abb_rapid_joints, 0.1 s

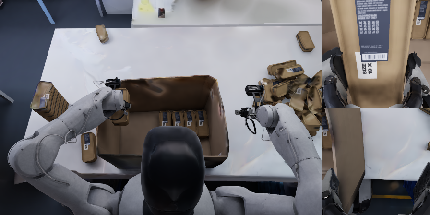R joints 108 -58 -104 -115 55 3 42, 399 -400 439, 49 0 -87, 1 -100 0, 119. L joints -70 -54 56 -108 -62 38 -43, 449 215 402, 35 1 -94, 4 -100 0, 88. Camera -15 12 1351, 44 0 -90, -1 -100 0
T_ROB_R: MoveAbsJ [108.2,-58.0,-103.9,-115.0,54.6,3.4,41.9], vmax, fine, tool0;
T_ROB_R: g_MoveTo 119.2;
T_ROB_L: MoveAbsJ [-70.1,-54.4,56.4,-108.1,-61.8,37.8,-43.4], vmax, fine, tool0;
T_ROB_L: g_MoveTo 87.7;

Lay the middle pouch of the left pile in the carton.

T_ROB_R: g_MoveTo 120.2;
T_ROB_L: MoveAbsJ [-59.9,-59.3,51.7,-107.1,-66.5,40.3,-33.8], vmax, fine, tool0;
T_ROB_L: g_MoveTo 60.1;
